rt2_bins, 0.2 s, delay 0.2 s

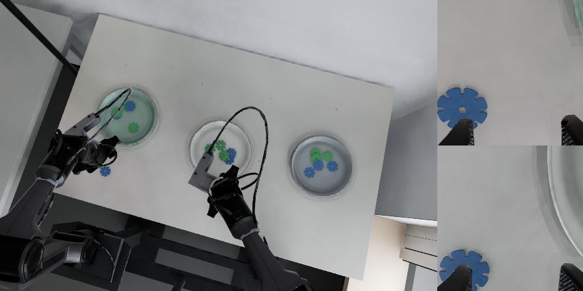R 244 -34 57, 1 1 -100, 98 -18 1, 43. L 236 315 58, 0 -1 -100, 82 -57 0, 43. Camera 224 -37 986, 15 6 -99, 29 -96 -1

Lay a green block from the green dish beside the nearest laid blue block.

0 153 136 129 129 125 162 138 155 121 129 127 129 110 138
